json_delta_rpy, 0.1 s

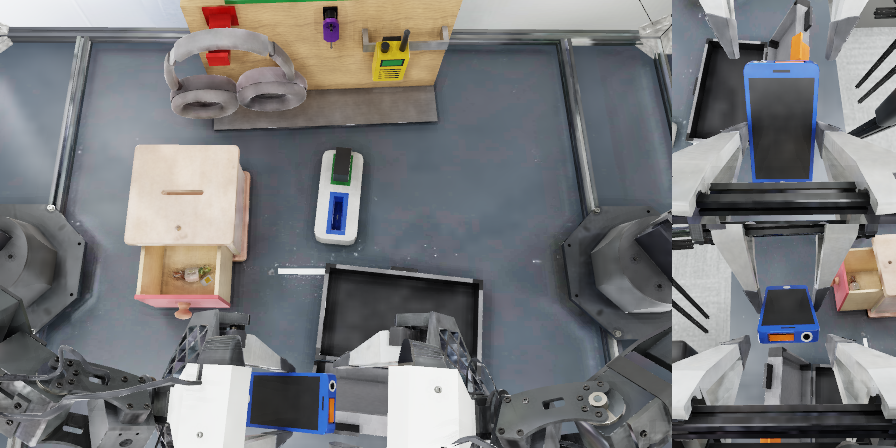R -181 -19 313, 4 78 -63, 100 -5 0, 62. L -178 41 275, -3 -74 -68, -100 3 0, 52. Camera -163 -9 792, 30 -1 -96, 0 -100 1

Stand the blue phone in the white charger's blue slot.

{"right": {"position": {"x": 0.7, "y": 2.9, "z": -3.1}, "grip": 1.00}, "left": {"grip": 0.58}}
